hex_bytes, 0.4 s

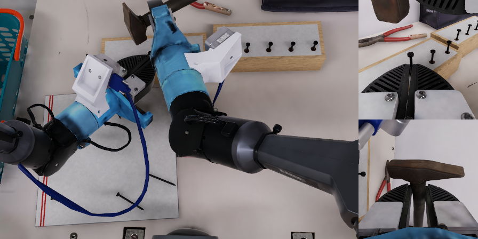R -75 542 398, -27 22 94, -8 -98 20, 20. L -106 647 367, 60 28 75, 78 1 -63, 2. Camera 708, -7 93 37, 100 7 0

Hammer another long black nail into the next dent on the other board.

8017F78038087FA7FEFFF81A7F280B80680E801CB9
